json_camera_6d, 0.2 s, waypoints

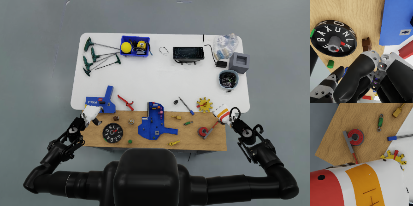R 348 88 1146, -19 38 90, -47 -84 26, 22, tips -40 129 184, -44 173 202, -46 125 145, -65 132 133, -87 137 128. L -311 80 1202, 45 29 85, 9 -96 28, 51, tips 35 96 196, 38 180 208, 41 119 149, 61 124 139, 84 127 136. Camera 1306, 0 -29 -96
{"right": {"position": [0.348, 0.088, 1.146], "rotation": [-0.863, 0.376, -0.338, -0.469, -0.845, 0.259], "gripper": 0.022, "thumb": [-0.040, 0.129, 0.184], "index": [-0.044, 0.173, 0.202], "middle": [-0.046, 0.125, 0.145], "ring": [-0.065, 0.132, 0.133], "little": [-0.087, 0.137, 0.128]}, "left": {"position": [-0.311, 0.080, 1.202], "rotation": [-0.888, 0.049, 0.458, 0.089, -0.957, 0.276], "gripper": 0.051, "thumb": [0.035, 0.096, 0.196], "index": [0.038, 0.180, 0.208], "middle": [0.041, 0.119, 0.149], "ring": [0.061, 0.124, 0.139], "little": [0.084, 0.127, 0.136]}}

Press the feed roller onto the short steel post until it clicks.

{"right": {"position": [0.348, 0.088, 1.146], "rotation": [-0.862, 0.378, -0.338, -0.471, -0.844, 0.258], "gripper": 0.028, "thumb": [-0.040, 0.129, 0.183], "index": [-0.044, 0.173, 0.202], "middle": [-0.046, 0.125, 0.145], "ring": [-0.065, 0.132, 0.133], "little": [-0.087, 0.137, 0.128]}, "left": {"position": [-0.295, 0.086, 1.211], "rotation": [-0.871, 0.117, 0.478, 0.027, -0.958, 0.284], "gripper": 0.057, "thumb": [0.035, 0.096, 0.196], "index": [0.038, 0.180, 0.208], "middle": [0.041, 0.119, 0.149], "ring": [0.061, 0.124, 0.139], "little": [0.084, 0.127, 0.136]}}
